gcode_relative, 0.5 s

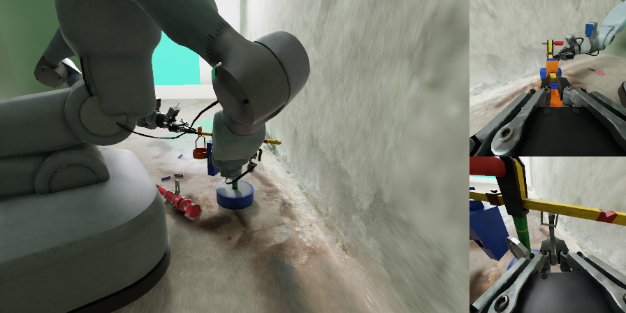R 413 -15 223, 68 65 -34, 72 -68 15, 9. L 288 197 277, 52 -83 -17, -85 -53 0, 12. Camera -104 -749 558, 49 79 -36, 85 -52 0

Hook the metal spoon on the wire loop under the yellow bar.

T1 G91 G1 X-1.8 Y-4.6 Z-9.7 A0.0 B0.0 C0.0 S0.0
T2 G91 G1 X0.0 Y0.0 Z0.0 A0.0 B0.0 C0.0 S0.0
